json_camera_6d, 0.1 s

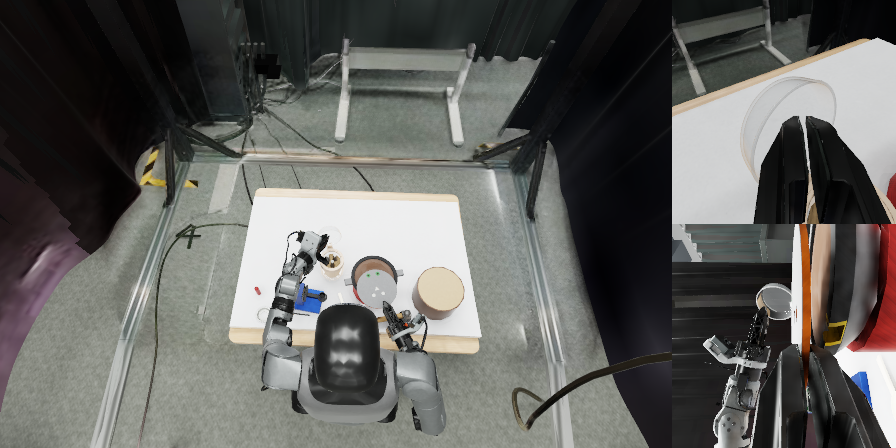R 148 244 1123, -41 -81 43, -4 48 88, 4. L -31 42 1168, 56 -56 61, 82 50 -29, 4. Camera 1224, 0 -50 -87
{"right": {"position": [0.148, 0.244, 1.123], "rotation": [0.911, -0.345, 0.227, -0.036, 0.482, 0.875], "gripper": 0.004}, "left": {"position": [-0.031, 0.042, 1.168], "rotation": [0.145, -0.661, -0.736, 0.819, 0.497, -0.286], "gripper": 0.004}}

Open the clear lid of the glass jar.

{"right": {"position": [0.148, 0.244, 1.123], "rotation": [0.911, -0.344, 0.228, -0.036, 0.484, 0.874], "gripper": 0.000}, "left": {"position": [-0.031, 0.042, 1.167], "rotation": [0.145, -0.661, -0.736, 0.820, 0.496, -0.285], "gripper": 0.000}}
